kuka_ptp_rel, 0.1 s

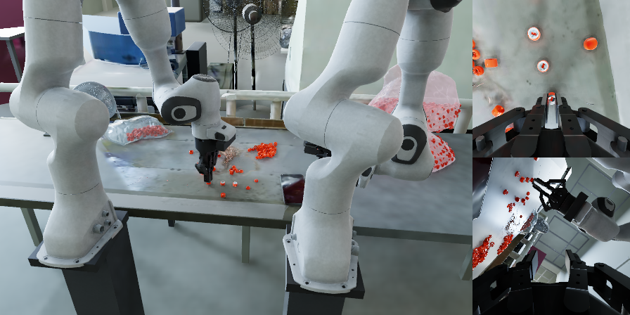R joints -37 22 -10 -155 60 85 12, 273 -288 151, 27 96 0, -55 15 82, 36. L joints -22 13 -20 -157 22 167 -3, 262 28 30, 0 1 -100, -96 27 0, 9. Camera -701 -175 666, 86 10 -50, 12 -99 0

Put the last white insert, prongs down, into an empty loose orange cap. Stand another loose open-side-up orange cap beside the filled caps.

L: PTP_REL {A1 0.09, A2 -0.07, A3 -0.08, A4 -0.01, A5 -0.14, A6 -0.05, A7 0.15}
L: GRIP(0.3)
